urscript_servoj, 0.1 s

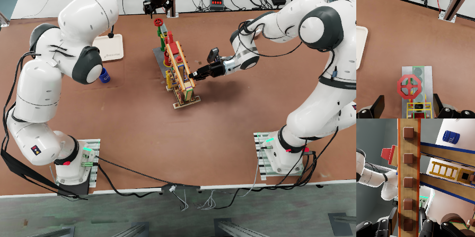R joints 10 26 15 -135 94 99 -85, 324 -75 187, -28 96 -1, 24 6 -97, 41. L joints -51 41 21 -60 -2 107 -53, 632 70 304, 25 8 -97, 29 -96 0, 78. Camera -257 11 1030, 39 -1 -92, -5 -100 -1
servoj([0.1832, 0.4519, 0.2593, -2.3543, 1.6430, 1.7310, -1.4895]) # right
rq_move(139) # right
servoj([-0.8928, 0.7168, 0.3593, -1.0505, -0.0395, 1.8693, -0.9268]) # left
rq_move(33) # left

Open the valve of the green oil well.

rq_move(140) # right
servoj([-0.8964, 0.7077, 0.3619, -1.0663, -0.0368, 1.8759, -0.9262]) # left
